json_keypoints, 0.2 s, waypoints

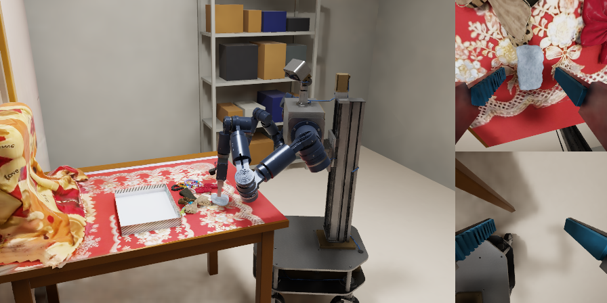R 390 -434 -82, 33 -1 -95, -3 -100 0, 92. L 454 367 63, 11 0 -99, 6 -100 1, 68. Base. Head 28 41. Camera 313 2014 846, 6 -94 -34, -100 -6 0
{"right": {"points": [350.9, -433.4, 31.0, 391.8, -378.4, -82.3, 388.3, -490.2, -82.6]}, "left": {"points": [441.3, 367.7, 182.3, 456.7, 323.4, 63.4, 451.6, 411.3, 62.6]}, "base": [0.0, 0.0, 0.000], "head": [0.490, 0.714]}

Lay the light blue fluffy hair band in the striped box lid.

{"right": {"points": [350.7, -433.3, 32.1, 391.7, -378.2, -81.1, 388.6, -489.7, -81.5]}, "left": {"points": [441.3, 367.7, 172.3, 456.6, 324.2, 53.4, 451.7, 410.6, 52.6]}, "base": [-0.2, 0.1, 0.001], "head": [0.489, 0.713]}
